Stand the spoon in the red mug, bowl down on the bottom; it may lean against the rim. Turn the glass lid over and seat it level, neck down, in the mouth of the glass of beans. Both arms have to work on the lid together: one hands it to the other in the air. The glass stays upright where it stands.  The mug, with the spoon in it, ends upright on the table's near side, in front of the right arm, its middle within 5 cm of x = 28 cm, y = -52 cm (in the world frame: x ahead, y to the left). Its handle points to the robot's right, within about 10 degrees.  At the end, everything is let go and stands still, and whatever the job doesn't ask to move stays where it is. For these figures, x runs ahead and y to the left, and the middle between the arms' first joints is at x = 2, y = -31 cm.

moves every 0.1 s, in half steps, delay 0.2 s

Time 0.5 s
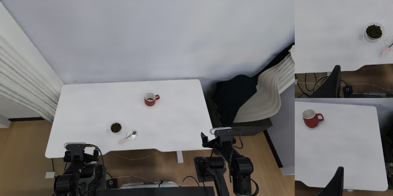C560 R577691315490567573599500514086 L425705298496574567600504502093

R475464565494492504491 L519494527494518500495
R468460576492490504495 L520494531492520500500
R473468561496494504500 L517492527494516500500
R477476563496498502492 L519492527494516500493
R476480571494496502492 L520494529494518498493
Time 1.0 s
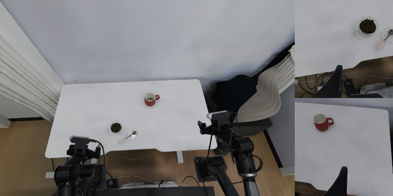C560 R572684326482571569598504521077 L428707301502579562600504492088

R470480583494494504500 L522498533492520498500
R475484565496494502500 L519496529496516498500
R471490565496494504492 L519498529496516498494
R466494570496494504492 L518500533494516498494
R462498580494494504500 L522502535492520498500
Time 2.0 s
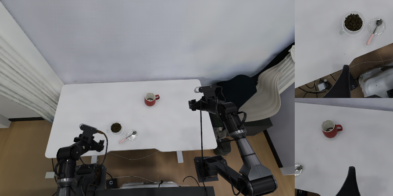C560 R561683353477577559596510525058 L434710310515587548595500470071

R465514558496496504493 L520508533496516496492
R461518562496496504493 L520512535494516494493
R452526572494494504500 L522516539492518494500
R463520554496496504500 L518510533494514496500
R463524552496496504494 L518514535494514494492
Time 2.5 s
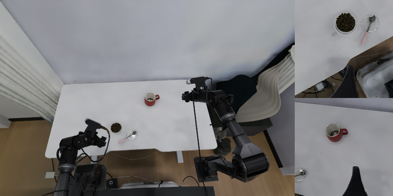C560 R554687365474580554595513527050 L437714315522590539591495460062

R459530556496496502494 L520520537494516494492
R452538566496496502500 L524528541492518494495
R461530550 L518520533496514494500
R464532546498496502500 L518524533494514494491
R459536550496496504500 L520534533492514494491
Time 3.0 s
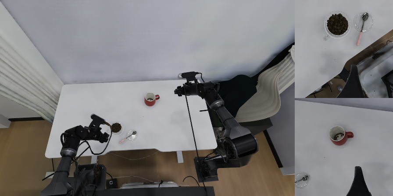C560 R546694377471582550594515529045 L441719320528592529586488451054

R453546558496496504500 L520540539490516493500
R462536542 L516530533494512494500
R462540540498496502500 L517534529494512494495
R460544542496496502500 L519540529494512494495
R453554548 L520552531490514493500
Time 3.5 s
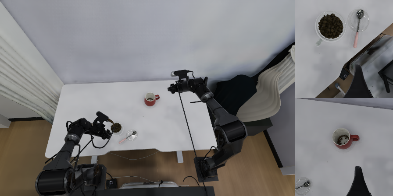C560 R539703385470584546594518530045 L443727325534592518581481445044

R464542536496498502500 L517538527494512494500
R462546534496498502500 L515540523494510494500
R460550536 L515546519494510496500
R454560540496498502500 L515556519492512496500
R464548528 L511542517494510496500
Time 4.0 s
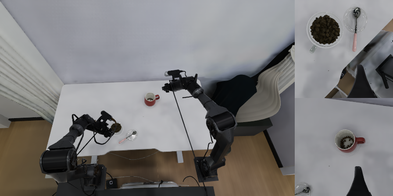C560 R532713393469585542593519531045 L446736328538592508576474440041

R465550526496498502500 L511544513494508496500
R463554526 L512550509492508496500
R456566530496498502500 L512560509492510496500
R467552522 L510544509494508498500
R469554518496498502500 L510546505494508498500
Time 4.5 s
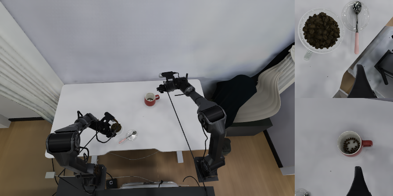C560 R524728399468587538593521531045 L447749329541591499571467438041

R469554518 L508546500494508498500
R467554518498498502500 L508550498494508498500
R469550514 L508544500494506498500
R477534511 L508530502
R481526511500500502500 L506524502498504498500
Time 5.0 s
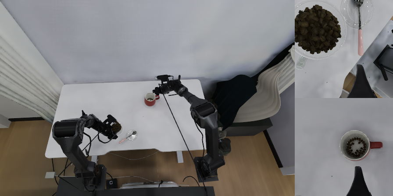C560 R519739401468588534592522531045 L448757328541591492568464436041

R483522511 L506520500
R483520509 L506520500498504498500
R484518507 L506518500
R486514505500500502500 L506516500498504500500
R488514507 L504514500
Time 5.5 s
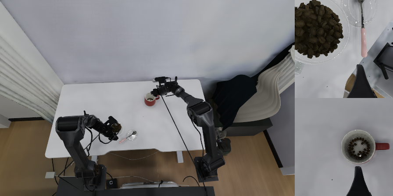C560 R516746402467589533592522531045 L448762328542590489566461436041

R488514507 L504514500498504500500
R488514505 L504514500
R490508503 L506510502
R492502504 L506506502
R494498504 L506504504
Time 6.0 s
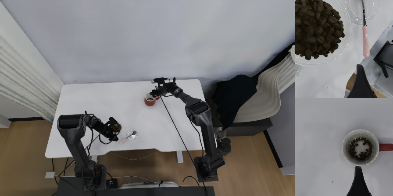C560 R515749403467589533592523531045 L448765327541590487566461436041

R494498504 L506502502
R496498504 L506502502
L506502502
L504502502
hold
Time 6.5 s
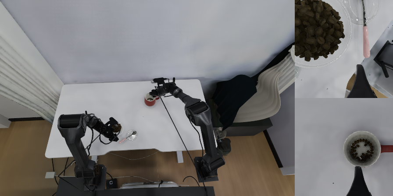C560 R514749403467588533592523531045 L448765327541590487565461435041

hold
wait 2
R488512499498498500500 L500506492496502506500
R476522499 L499514486493504514500
R460538496498496500494 L495522478491506526500
R450548495498496500494 L491528474490508536500
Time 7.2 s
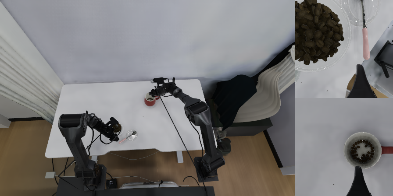C560 R513749404466588533592523532045 L449766327541590487565461435041

R446554499500496498495 L493530482496508542494
R446554501 L493530490500508542494
R456550504502496498500 L502526504510508539495
R466544508 L509522513516508535500
R479536513 L523524519523508527500
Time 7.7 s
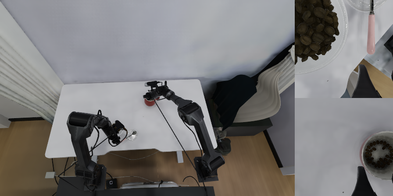C560 R501761403465589531591524533038 L449772323514597481568477431034

R487530513 L531524522523506519500
R491522512 L533522520521506511500
R493520510 L523524515516502507500
R494520508 L513524511510500503500
R496518506 L508524508506500500500
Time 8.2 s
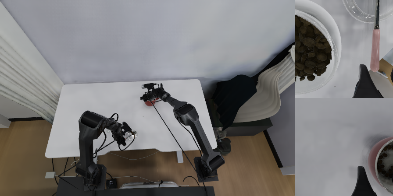C560 R498767405465588531591524534038 L454776325500600492566494425033

R496518504 L506520506
R498510502 L504514506
R500510502 L502512506
R500510504 L502514506
R500514504 L502516504
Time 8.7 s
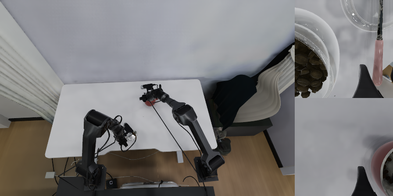C560 R496771406465588532591524534038 L456781326499600495565497424033

R500512500 L500514504
R502508498 L500508504
R504504496 L500502504
R504502496498498498463 L502500506504498500467
R504502496498498498463 L500500504502498500467
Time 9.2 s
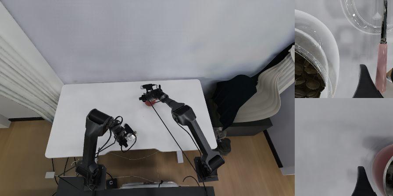C560 R495772407465588532591524534038 L456783326499600495565497424033

R504502496498498498478 L500500504502500500483
R504502496498500498495 L500500502502500500490
R504502498498500498495 L500500500500500500490
R502502498498500498495 L500500500500500500490
hold
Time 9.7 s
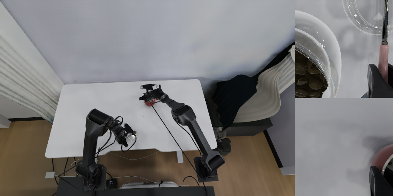C560 R496772407465588532591524534006 L456783326499600496566498425011

hold
hold
hold
R500480500 L492496494
R500460502502500500495 L485492487
R523458483502508500495 L479472479
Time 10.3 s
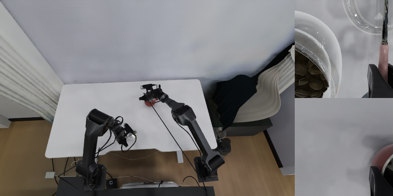C560 R496772407466589531591524533006 L456783326499600496566498425011

R546456468504514500495 L473452477
R537456480508514502495 L479458483
R535456484512514505495 L489448489498496500490
R539458480514516507495 L494436492496490502490
R541460476514516507495 L498430494496490500490
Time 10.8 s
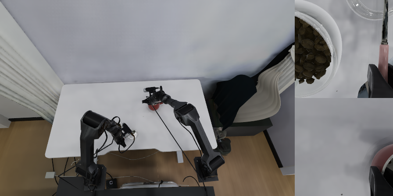C560 R503772398472592528594521527006 L454777325500600498565499424011

R542462472514514507495 L514442503496480500490
R542462470516512507495 L531456514496474496490
R540462472516512507495 L539466522496470496490
R540464470516512507495 L545472524496466494490
R542466466514510509495 L549476523494464494490
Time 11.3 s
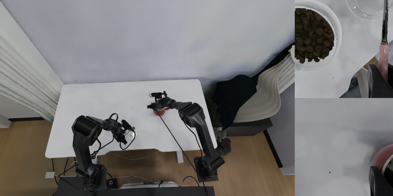C560 R514772386476592531596519519006 L456766326501600497573497431011

R538468466514510509495 L547478520494464494490
R538470464514510509495 L549482519492464494490
R540472460514510509495 L551484517490464493490
R538472462514508507495 L551486515490466493490
R538474458512508507495 L553484513490466491490
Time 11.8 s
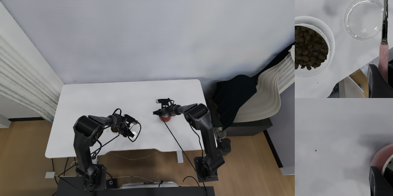C560 R526771373478592533597519512006 L467762333508600496587491452011

R538476458512510507495 L557482513488466491490
R538476460512510507495 L556482511488466491490
R538478456512506505495 L560482509488466491490
R538480454512506507495 L562482509487466489490
R536480456512506507495 L560482507487468489490
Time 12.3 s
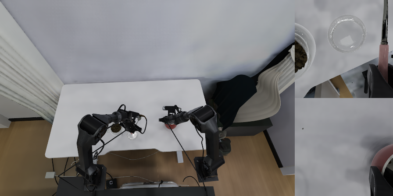C560 R534771360479592534598520508006 L478759336514599494594484470011

R537484452512506509495 L568480508485466489490
R537488450512508509495 L576478506483464487490
R528488463512506507495 L564480503485470489490
R515496485510504507495 L566480501483470489490
R504500502510502507495 L566480499483472489490
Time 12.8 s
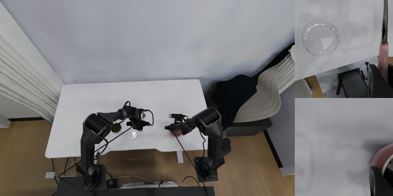C560 R544771345479591535598521504006 L493755340525596490597474496011

R497502510512502507495 L564480499483474489490
R500502508510502505495 L542484496488482493490
R502502508506502502495 L534486496488486495490
R502500508506502502495 L532486496488486495490
R502502506 L532486496488486493490
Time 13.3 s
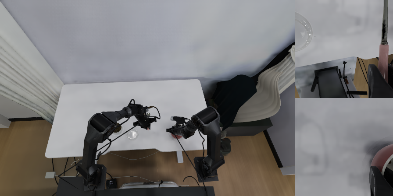C560 R544772345478590538597523504006 L504753341533594487594469512011

R502504506 L530488494490488495490
R502504504 L526490493490490495490
R504506502 L522490495492492496490
R504506500 L520490495492492496490
R504508500 L520490495492494498490
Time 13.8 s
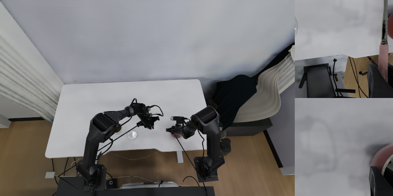C560 R544772346477589540597523505006 L509751341536592486592467520011

R504508498 L520490495492494498490
R506508498 L514492495494496498490
R506508498 L506494494494496498490
R506508496 L504494496
R506508496 L502494496
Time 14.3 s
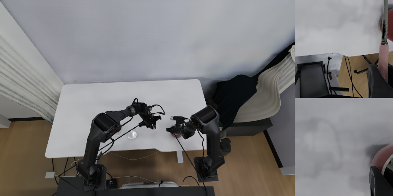C560 R544772346476588540597524505006 L512751341539591485591466524011

R506508496 L500496496
R506508496 L500496496
R506508496 L500496498
R506508494 L500496500
R506508494
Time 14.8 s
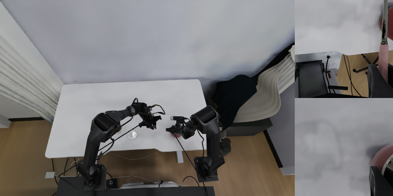C560 R544772346476588541597524505006 L512750340539591483590466525011

R506508494
R506508494
R506508494
R506508494
R506508494498502498519
R506508494498502498519
R506506496498502498514
R502496502
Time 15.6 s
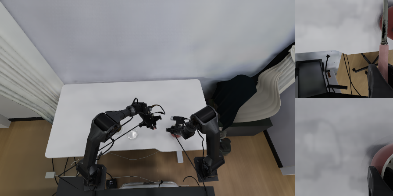C560 R544773346477589540597524505016 L512750340539590483590466526011

R500494502
R500494502
R498496502
R498496504
R498496504
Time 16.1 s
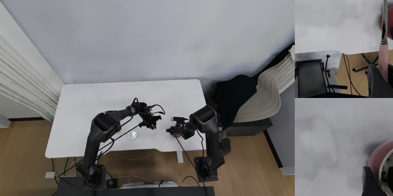C560 R545774345478589540597523504024 L512750340539590483590466526011

R505470490
R511446479
R528432471498500498500 L514492499496496498490
R540430470494500494500 L528486497494492496490
R546430472492500492500 L540482496490488493490
R535454482494500494500 L530490492490492495490
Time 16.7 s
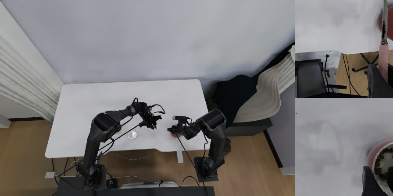C560 R546764344477588542597524505024 L513749340540590483590465527011

R547464490491502489500 L541490486486490493490
R560466499489502485500 L551484485482488493490
R572460504487502483500 L563478483478484491490
R554466507491500487500 L551482485482488491490
R554462503491500487500 L551482481482488491490
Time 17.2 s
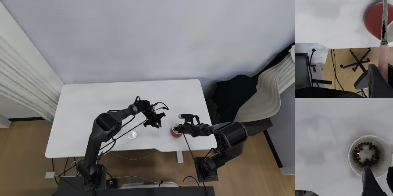C560 R558753341484591537599517502024 L523744340548586480584463540011

R562458497491500485500 L555482481480488491490
R570450494489500485500 L565478479476486491490
R554462495491500487500 L553484481480490493490
R553460487491498489500 L551484477478490491490
R557456479489500489500 L553482477476490491490
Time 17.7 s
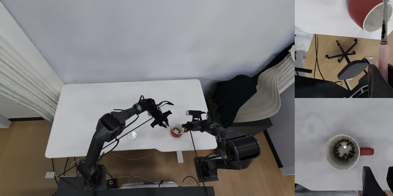C560 R568746341491594532600509501024 L533739339555580476577462551011

R565448473487498487500 L561480473475488489490
R549458479488498491500 L549484477480490493490
R545460474490498493500 L556482471476490491490
R544460470490498493500 L566478467471490488490
R537464474492500494500 L562480469471492488490
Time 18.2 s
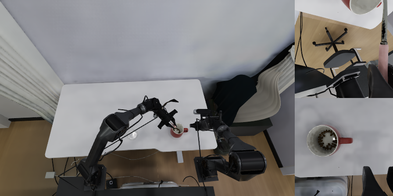C560 R579737336497597525600503501024 L544735336563572471570465563011

R521478485494500496500 L568492466467492488490
R510488495 L576502466465492488490
R506492500 L556506473472494491490
R506492504 L537536484484498495490
R506494504 L524560497492500500490
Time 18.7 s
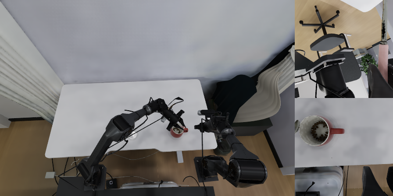C560 R584733332499598521600501502024 L557732332571559463561473574011

R506494504 L516558503
R506496502 L508570504
R504498502 L504572508
L501570514
L501552514
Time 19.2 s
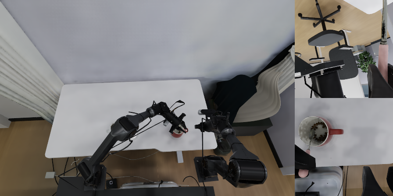C560 R584732333499598521600501501024 L561744331572557459561478576011

L499544512
L501538510
L501536510
L501534510
L502530508
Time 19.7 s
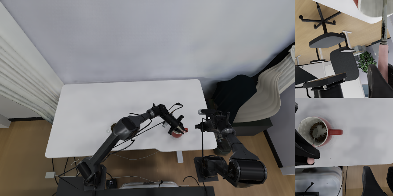C560 R584732333499598522600500502024 L560753333572556459561478576011

L502524506
L502522506
L502522506
L502522506
L502522506
